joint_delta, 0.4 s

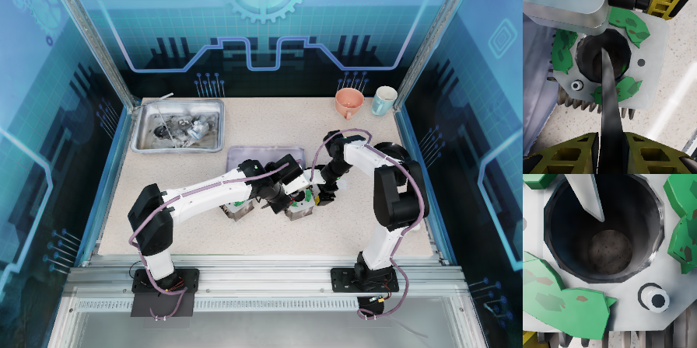R joints 13 104 68 -58 -29 -97, 278 -159 66, -16 47 -87, 95 33 0, 72. L joints -60 102 86 -50 -1 0, 214 -58 146, 22 -32 -92, -87 -49 -4, 17. Camera -169 2 960, 50 1 -86, 0 -100 -1

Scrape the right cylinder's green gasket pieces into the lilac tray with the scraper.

R500500500500500500474 L507515514489497502483
